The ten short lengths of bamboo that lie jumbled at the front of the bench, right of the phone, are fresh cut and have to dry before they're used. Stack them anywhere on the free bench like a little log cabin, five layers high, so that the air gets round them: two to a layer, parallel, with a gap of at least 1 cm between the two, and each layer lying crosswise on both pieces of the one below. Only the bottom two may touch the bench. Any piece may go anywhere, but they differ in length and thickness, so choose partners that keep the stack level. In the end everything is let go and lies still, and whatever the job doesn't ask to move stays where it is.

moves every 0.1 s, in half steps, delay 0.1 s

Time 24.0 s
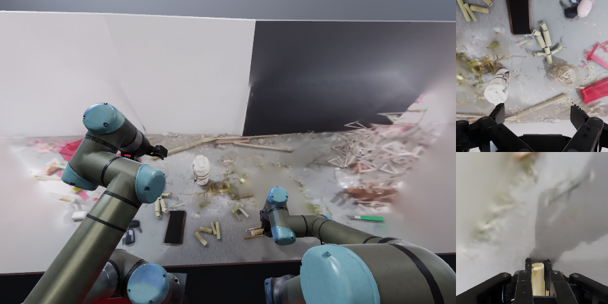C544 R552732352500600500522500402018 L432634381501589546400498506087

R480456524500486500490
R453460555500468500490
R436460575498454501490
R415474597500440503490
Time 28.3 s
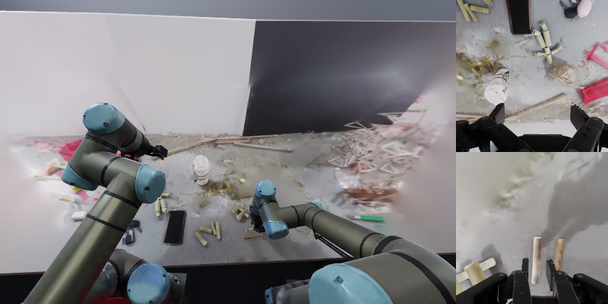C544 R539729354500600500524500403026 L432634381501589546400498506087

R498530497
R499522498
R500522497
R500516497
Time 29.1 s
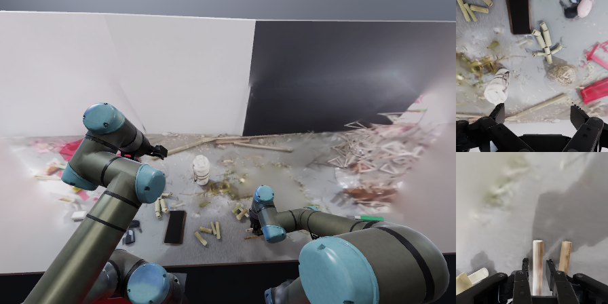C544 R539735354500600500523500403020 L432634381501589546400498506087

R502500499500500500485
R500502500500500500485
R499502498500500500485
hold
hold
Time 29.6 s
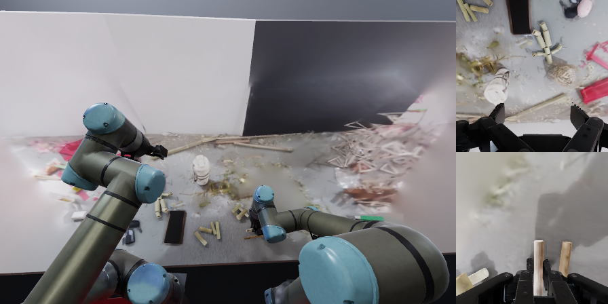C544 R539735354500600500523500403015 L432634381501589546400498506087

hold
R499482498
R499464498
R492452513500514500490
R486456525500528500490
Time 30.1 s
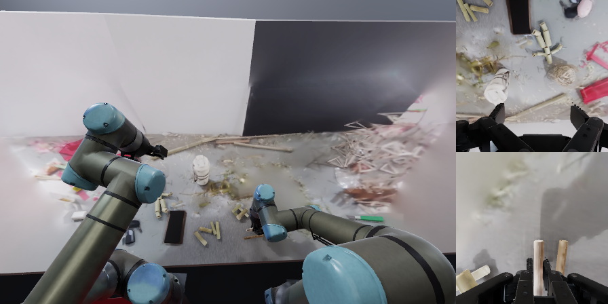C544 R539730354500600500521500402015 L432634381501589546400498506087

R469452556499564498490
R458446579499592498490
R444462604499620496490
R441484608499628496490
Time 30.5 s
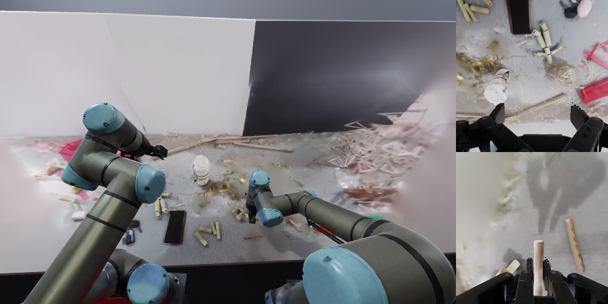C544 R533722365501600499478499402015 L432634381501589546400498506087

R451506586499600496490
R466512559500570497490
R485510523500528500490
R493502510500512500490
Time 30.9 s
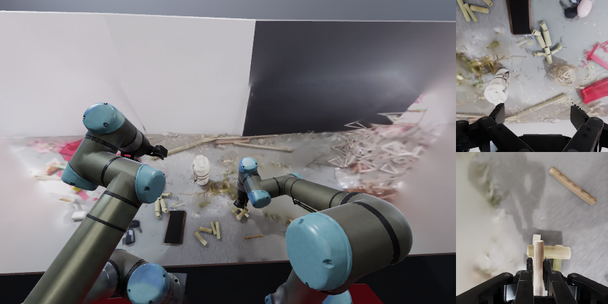C544 R526723380502600498426500433015 L432634381501589546400498506087

hold
hold
hold
hold
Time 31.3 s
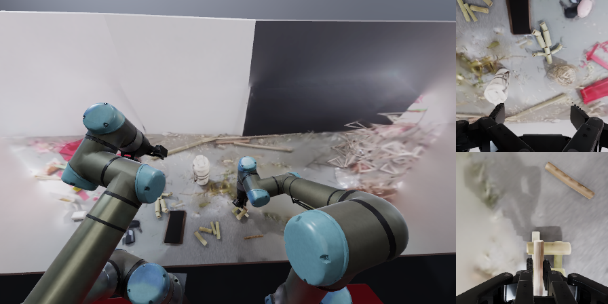C544 R525723379502600497426500432015 L432634381501589546400498506087

R500510503
R500522503
R500526500
R500520497
R500510497500500500514
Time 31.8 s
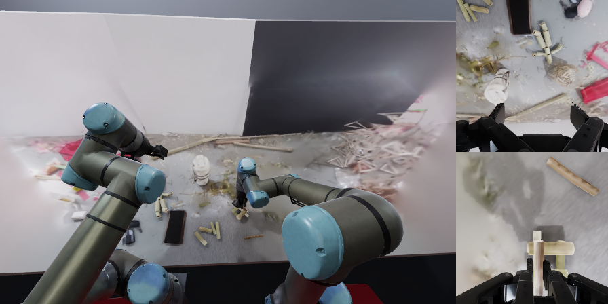C544 R525726380502600498426500432015 L432634381501589546400498506087

R500506497500500500511
R500504497500500500511
R500502500
hold
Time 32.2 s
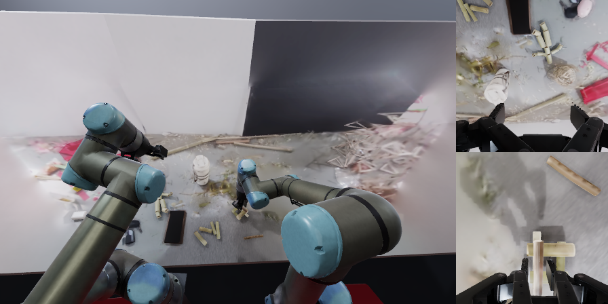C544 R525727380502600498426500432026 L432634381501589546400498506087

hold
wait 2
R500484500
R500468500
R490456490502506499500
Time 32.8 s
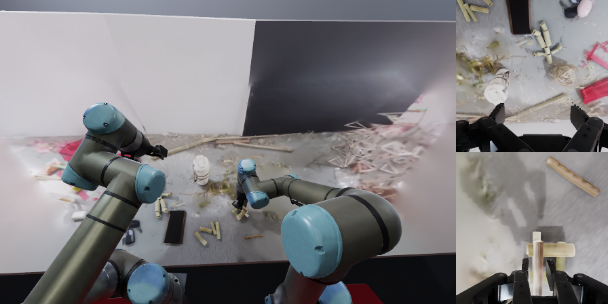C544 R525726380502600498426500432026 L432634381501589546400498506087

R482458478503512500500
R455474446503526500500
R436488423501536502500
R410500394501548502500
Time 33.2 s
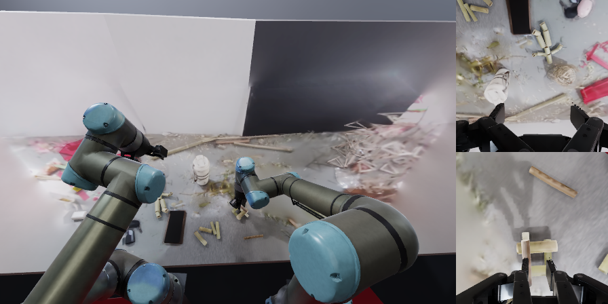C544 R519720372502600499417500444026 L432634381501589546400498506087

R401498384503554500500
R398506381503556500500
R405514386503554500500
R431534417501540502500
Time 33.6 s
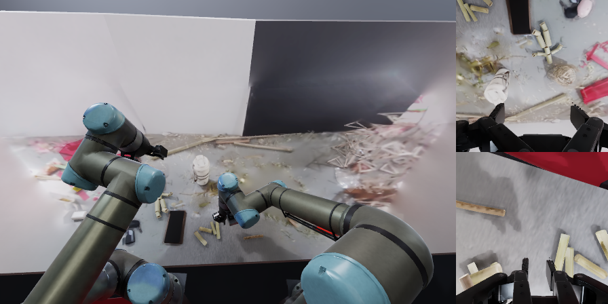C544 R502720351501600500403501475026 L432634381501589546400498506087

R450548440501526502500
R479536473501510502500
R491514487
hold
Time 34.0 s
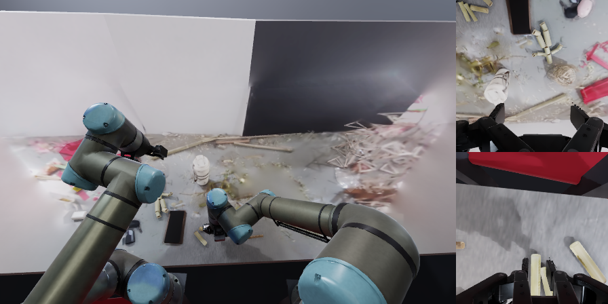C544 R495726344500600500401500486026 L432634381501589546400498506087

hold
hold
R500516500
R500534500
R500540500
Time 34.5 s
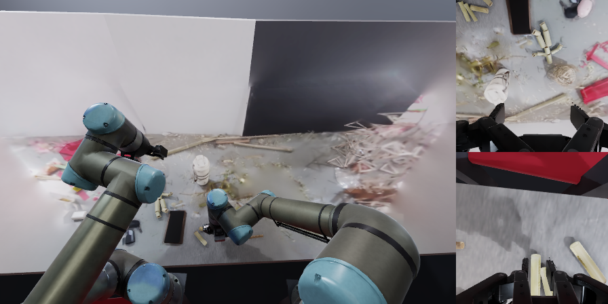C544 R495728344500600501401500486026 L432634381501589546400498506087

R500530497
R500522500
R500522500
R500516500
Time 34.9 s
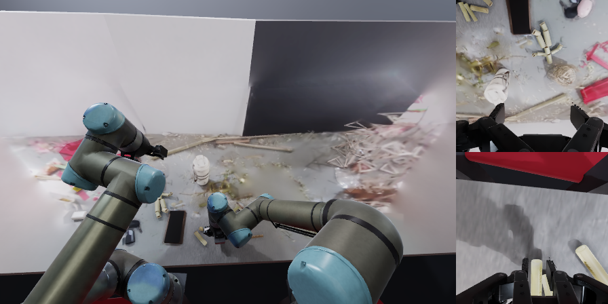C544 R495734344500600501401500486026 L432634381501589546400498506087

R500512497
R500504500499500498474
R500502500499500498474
R500500500500500500475
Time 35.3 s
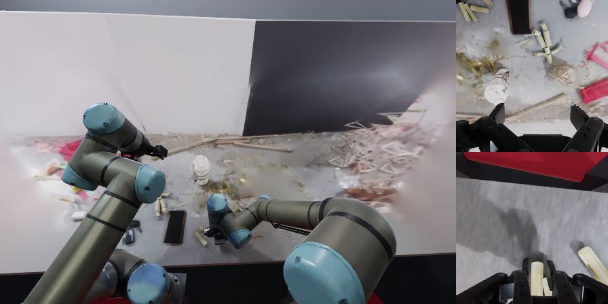C544 R496735344501600500401501486015 L432634381501589546400498506087

R499502498500500500485
R499500498500500500485
R499500498497500500485
hold
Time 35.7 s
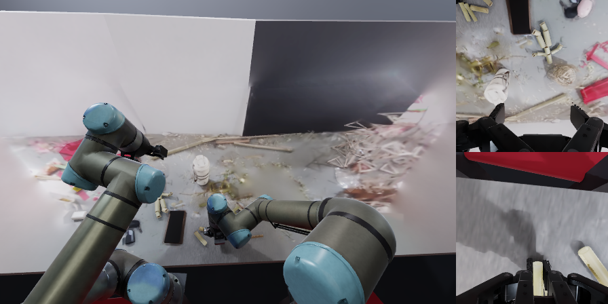C544 R495735344500600500401500486015 L432634381501589546400498506087

hold
hold
hold
R501482502
R501466502
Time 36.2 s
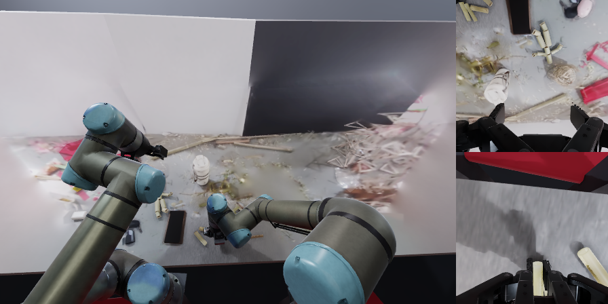C544 R495735344500600499401500486015 L432634381501589546400498506087

R514454512501494502490
R526456523500486500490
R561442552500464500490
R585428572499446498490
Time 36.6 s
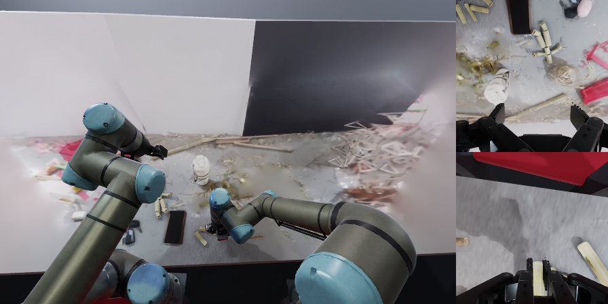C544 R500726347501600499403500477015 L432634381501589546400498506087

R613444594499430498490
R619474599497428500490
R597502578497442500490
R567510553497460500490
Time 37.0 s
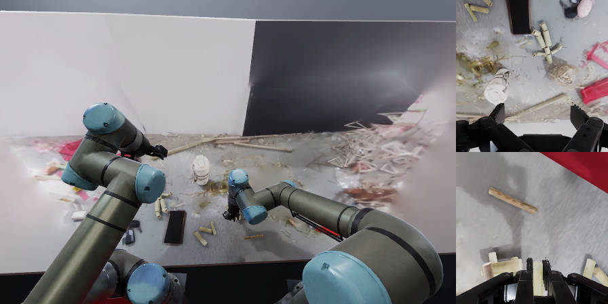C544 R520719364501600498421500438015 L432634381501589546400498506087

R527510520499482498490
R514506510500494500490
hold
hold
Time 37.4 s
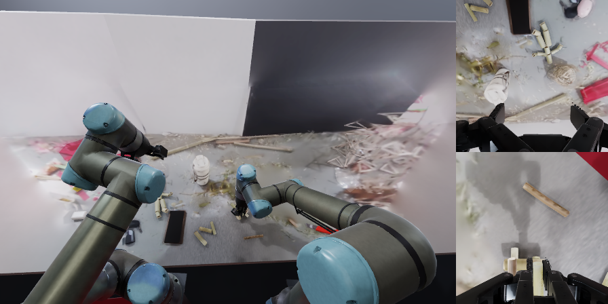C544 R524721367502600498426500432015 L432634381501589546400498506087

hold
hold
R501510502
R501522502
R502530499
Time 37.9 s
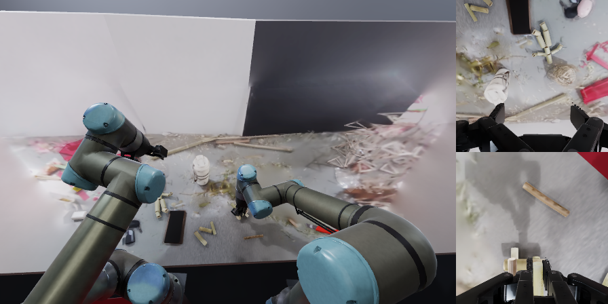C544 R524721367501600498426500433015 L432634381501589546400498506087

R500530497
R502522499
R500514500
R502506499500500500514
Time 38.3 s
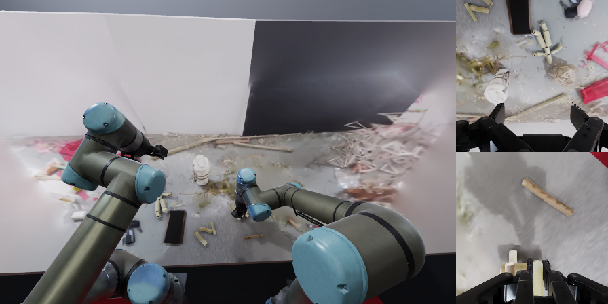C544 R524726367501600498426500433015 L432634381501589546400498506087

R502504499500500500508
R502502499500500500508
R500502500
hold
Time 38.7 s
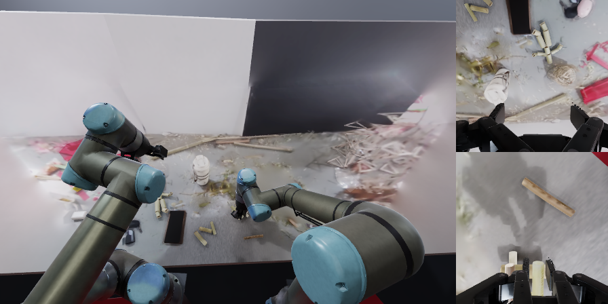C544 R524726367501600498426500433023 L432634381501589546400498506087

hold
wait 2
R500484500
R500466500
R506454491500486500500
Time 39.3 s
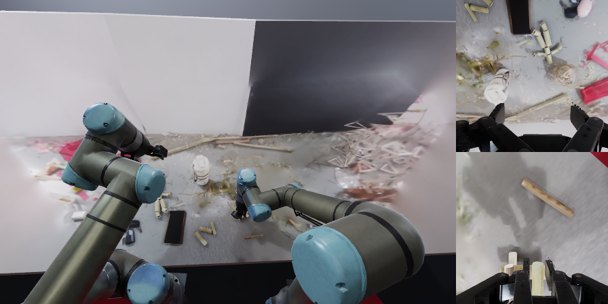C544 R524724367502600498426500433023 L432634381501589546400498506087

R512458482500474500500
R529474455501438502500
R543490433501414502500
R557500411502386503500
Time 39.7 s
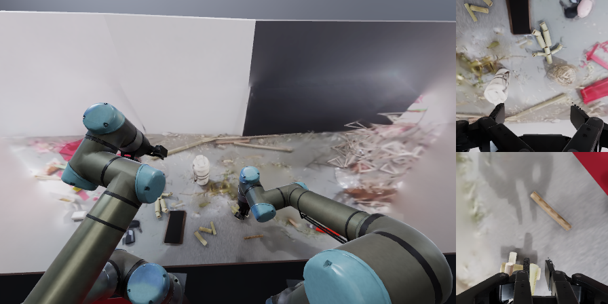C544 R529719359501600498452499412023 L432634381501589546400498506087

R558502410502380503500
R547528428502404503500
R531556451501434502500
R514548478500472500500
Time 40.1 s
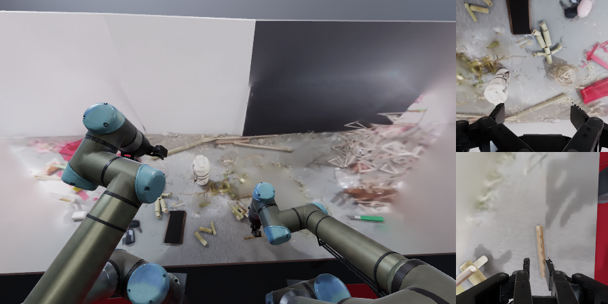C544 R537722346500600500508500400023 L432634381501589546400498506087

R506522491500488500500
hold
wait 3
R500516500
R500534500500502500500
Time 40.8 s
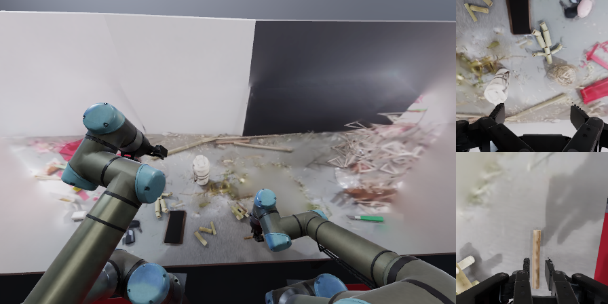C544 R538727345500600500517500401023 L432634381501589546400498506087

R500538500
R500528500
R500520500
R500520500
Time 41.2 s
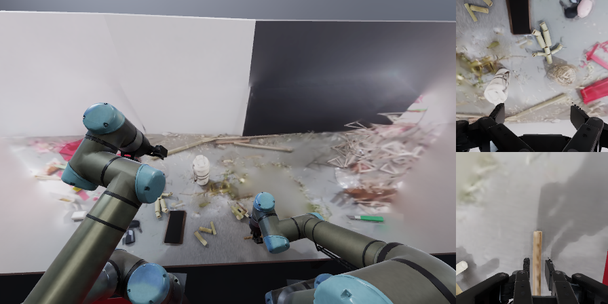C544 R538732345500600500516500401023 L432634381501589546400498506087

R500516500
R500510500
R500504500500500500477
R500500500500500500477
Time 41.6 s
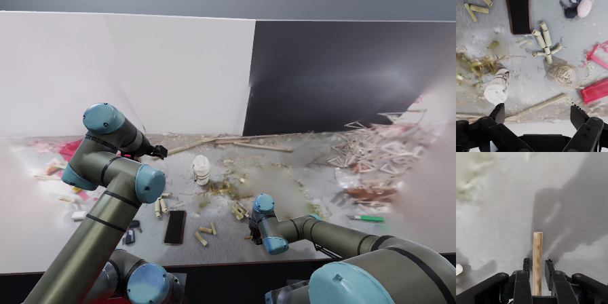C544 R538735345500600500516500401022 L432634381501589546400498506087

R500500500500500500478
R500500500500500500488
R500500500500500500488
R500500500500500500488
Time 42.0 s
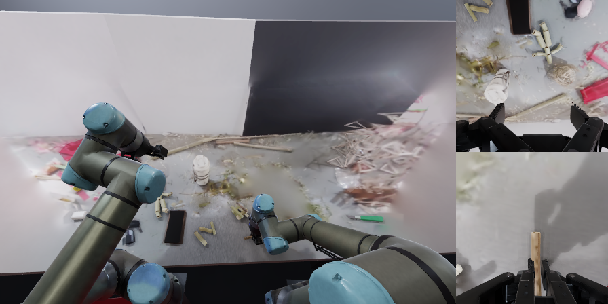C544 R538735345500600500516500401012 L432634381501589546400498506087

R500482500
R500464500
R495452513500496500490
R487456524500490500490
R471448555498474501490
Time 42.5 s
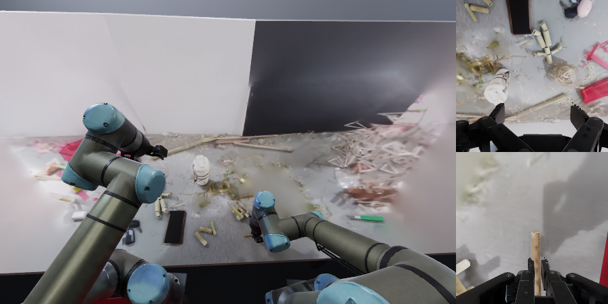C544 R537728346500600500518500402012 L432634381501589546400498506087

R457436574500464503490
R441442603500450503490
R434460611500446503490
R432486615498444501490
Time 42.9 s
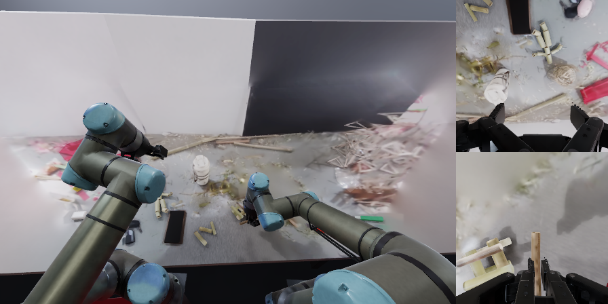C544 R528719363499600499544500410012 L432634381501589546400498506087

R435496610500448503490
R452508581498460501490
R466510556498472501490
R483508522500488500490
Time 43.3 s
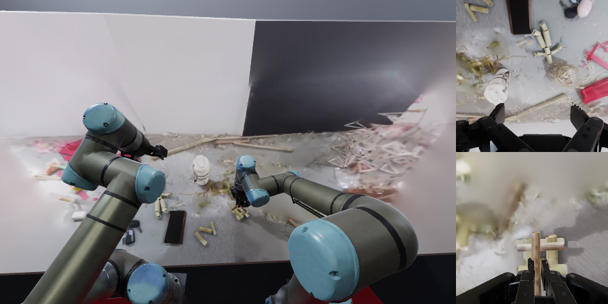C544 R519719379498600498566499424012 L432634381501589546400498506087

R491504509
hold
hold
hold
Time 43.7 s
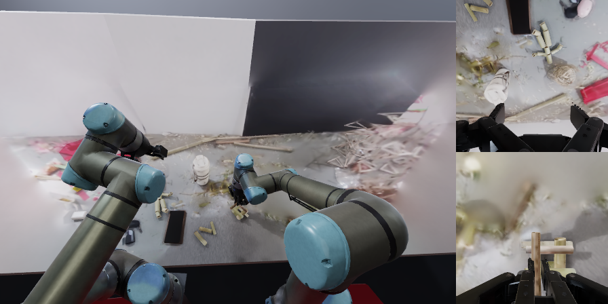C544 R518720380498600499567500426012 L432634381501589546400498506087

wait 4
R499510498
R499520498
R499524498
R500518500
R500510500500498500514
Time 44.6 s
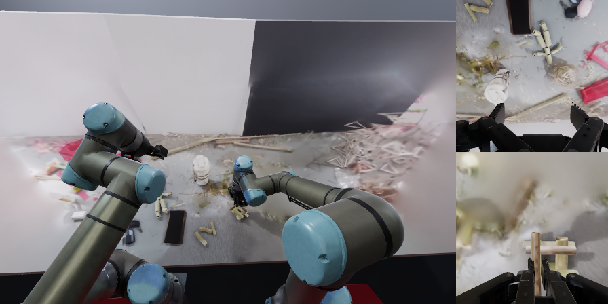C544 R518723380498600499567500426012 L432634381501589546400498506087

R502506499500498500513
R502502499500500500513
R502502499500500500505
hold
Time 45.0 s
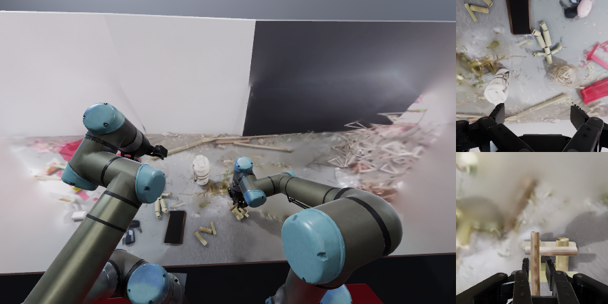C544 R518723380498600499568500426025 L432634381501589546400498506087

hold
hold
hold
R501484502
R501468502
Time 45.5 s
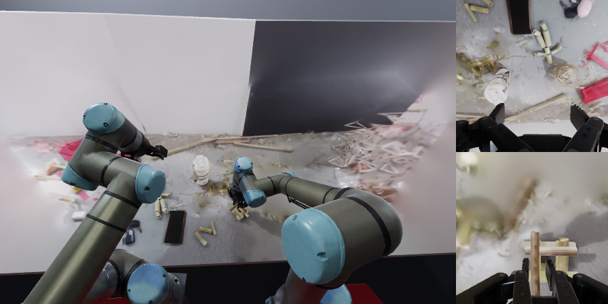C544 R518723380498600499568500427025 L432634381501589546400498506087

R494456499500512500500
R488458494499522498500
R470474482499552498500
R457488474499572498500
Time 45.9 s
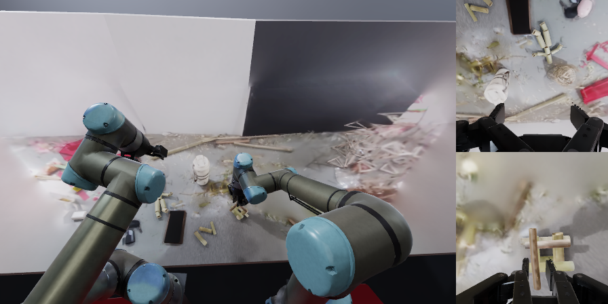C544 R516716379499600498557499418025 L432634381501589546400498506087

R443500464499600498500
R437500459499610498500
R433500457500618497500
R433500457500616497500
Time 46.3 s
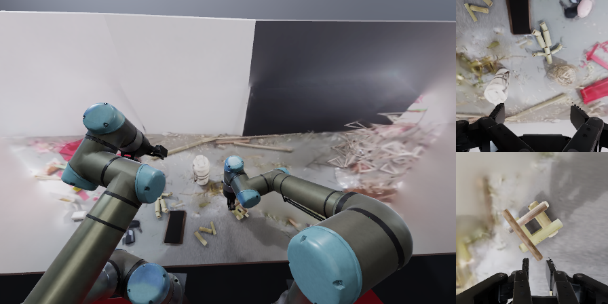C544 R505716372499600499493498400025 L432634381501589546400498506087

R433502457500616497500
R433504457502616499500
R436524457502612499500
R438542461502608499500
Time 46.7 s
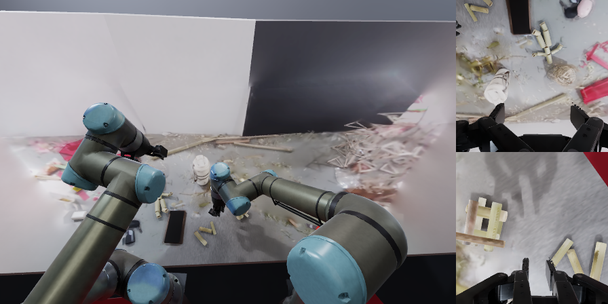C544 R494717364500600500428500431025 L432634381501589546400498506087

R455556471499580498500
R469556480500556500500
R487536492500522500500
R493518493500510500500
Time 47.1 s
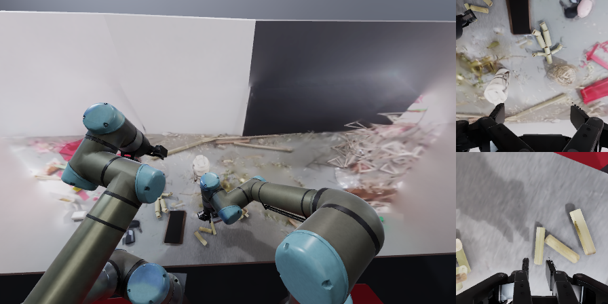C544 R487726360500600500406500466025 L432634381501589546400498506087

hold
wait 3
R500516500
R500534500500504500500
R500538500
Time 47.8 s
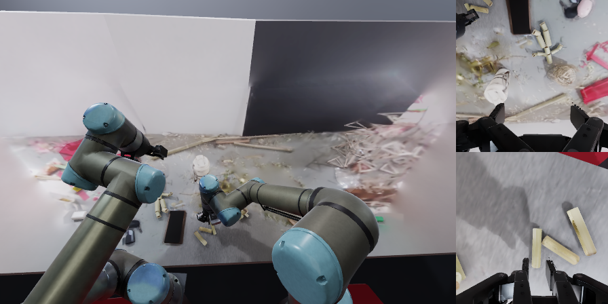C544 R487729360500600500406500466025 L432634381501589546400498506087

R500530500
R500522500
R502522499
R502516499
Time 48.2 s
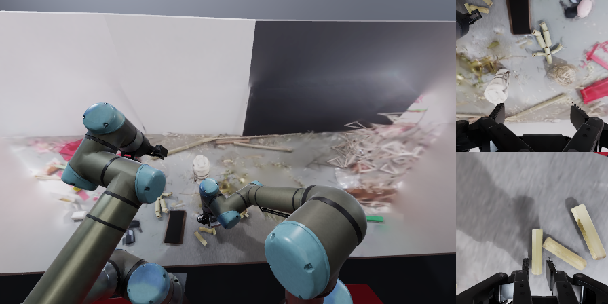C544 R487734360500600500406500467025 L432634381501589546400498506087

R502512499
R500504500500500500475
R500502500500500500475
R500500500500500500476
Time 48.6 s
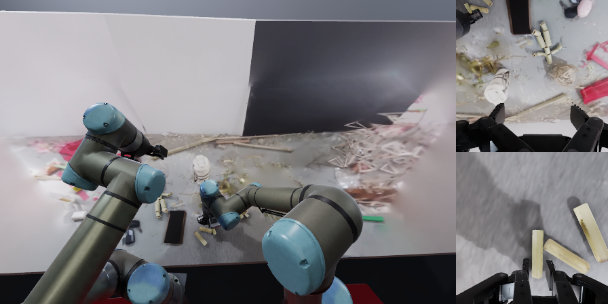C544 R487735360500600500406500467013 L432634381501589546400498506087

R500500500500500500487
R500500500500500500487
R500500500500500500487
R500482500
R500464500
R513452505500510500490
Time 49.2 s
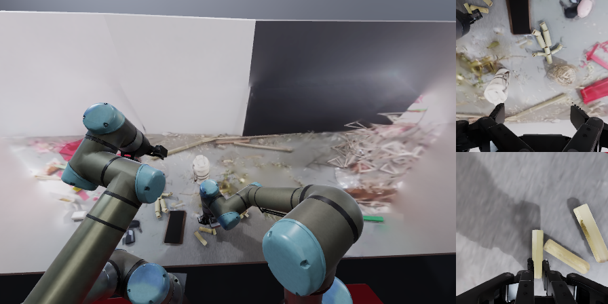C544 R487734360500600500406500467013 L432634381501589546400498506087

R527456510500520500490
R565442525500550500490
R591426536498572501490
R625432549498598501490
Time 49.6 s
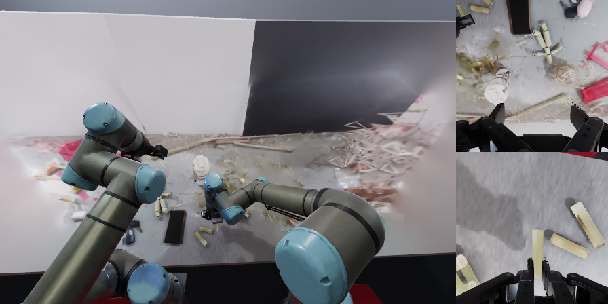C544 R496722363500600500400500492013 L432634381501589546400498506087

R637452555498608501490
R641482554498610501490
R635494552498604501490
R600506537498578501490
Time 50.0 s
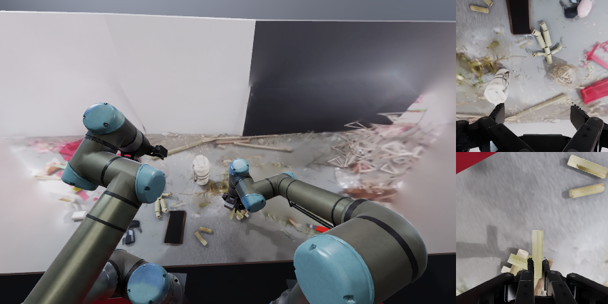C544 R518716371499600499413500549013 L432634381501589546400498506087

R570508529498554501490
R531506512500524500490
R516504506500510500490
hold
